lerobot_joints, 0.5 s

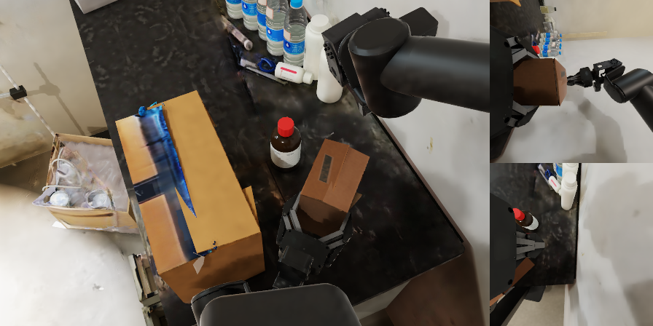R joints -139 -25 140 -96 143 -27 -71, 515 -218 287, 6 -24 -97, -94 -34 3, 0. L joints -15 24 -66 -134 15 24 43, 349 -114 236, 86 -51 7, -51 -86 -5, 84. Camera 11 3 997, 50 2 -87, -8 -99 -7
{"right_j1.pos": -138.6, "right_j2.pos": -25.0, "right_j3.pos": 139.5, "right_j4.pos": -95.5, "right_j5.pos": 142.8, "right_j6.pos": -26.7, "right_j7.pos": -71.1, "right_grip.pos": 0, "left_j1.pos": -15.1, "left_j2.pos": 24.2, "left_j3.pos": -66.1, "left_j4.pos": -133.5, "left_j5.pos": 15.3, "left_j6.pos": 23.7, "left_j7.pos": 42.7, "left_grip.pos": 78}

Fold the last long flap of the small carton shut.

{"right_j1.pos": -138.4, "right_j2.pos": -24.9, "right_j3.pos": 139.5, "right_j4.pos": -94.7, "right_j5.pos": 142.8, "right_j6.pos": -26.2, "right_j7.pos": -71.5, "right_grip.pos": 0, "left_j1.pos": -15.3, "left_j2.pos": 23.9, "left_j3.pos": -66.0, "left_j4.pos": -134.5, "left_j5.pos": 15.2, "left_j6.pos": 25.4, "left_j7.pos": 43.2, "left_grip.pos": 62}
